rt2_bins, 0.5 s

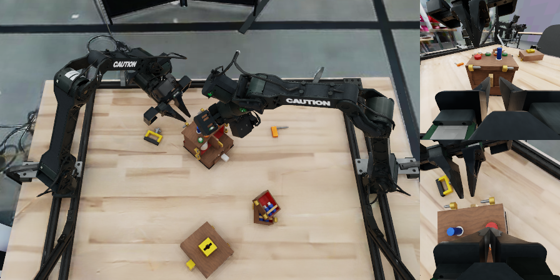R 177 14 146, 27 42 -86, 64 -75 -17, 0. L 199 102 94, -63 -73 -27, -75 66 0, 16. Camera -309 19 1022, 42 1 -91, -1 -100 -1

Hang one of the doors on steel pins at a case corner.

0 128 128 129 129 128 128 255 118 132 144 131 125 141 69
